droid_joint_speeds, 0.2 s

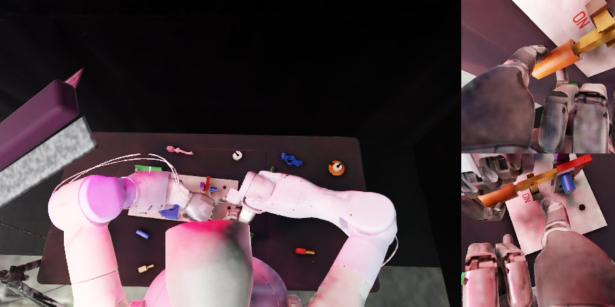R joints 96 -38 -25 100 89 -59 -25, 345 -8 91, 20 82 -53, 89 7 45, 67, tips -60 -50 201, -58 -130 203, -28 -74 101, -8 -76 93, 11 -84 84. L joints 117 -14 -66 92 -115 -39 23, 329 62 54, 2 0 -100, -12 -99 0, 22, tips -46 81 193, -46 112 194, -28 79 96, -7 80 91, 12 87 82. Camera 74 -35 1201, 41 -1 -91, -3 -100 0

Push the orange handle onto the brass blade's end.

[0.00, 0.00, 0.00, 0.00, 0.00, 0.00, 0.00, 0.26, 0.000, 0.000, 0.000, 0.000, 0.000, 0.000, 0.000, 0.000, 0.000, 0.000, 0.000, 0.000, 0.000, 0.000, 0.000, -0.01, 0.01, 0.01, -0.05, 0.03, 0.00, 0.05, 1.00, 0.000, 0.000, 0.000, 0.000, 0.000, 0.000, 0.000, 0.000, 0.000, 0.000, 0.000, 0.000, 0.000, 0.000, 0.000]
